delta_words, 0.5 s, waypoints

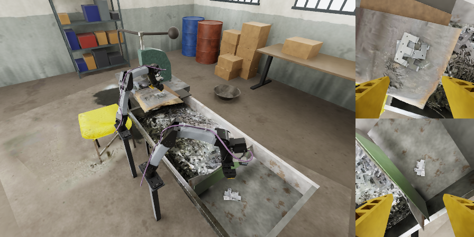R 287 800 568, 32 95 1, -8 3 -100, 93. L -190 778 1408, 21 94 26, 81 -2 -59, 93. Camera 1067, 0 62 78, 100 0 0

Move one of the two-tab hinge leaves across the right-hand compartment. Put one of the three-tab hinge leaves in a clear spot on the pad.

R right 30 down 132 near 23 tipnear 2 cw 5 tipright 2 L right 2 down 3 away 23 tipaway 1 ccw 2
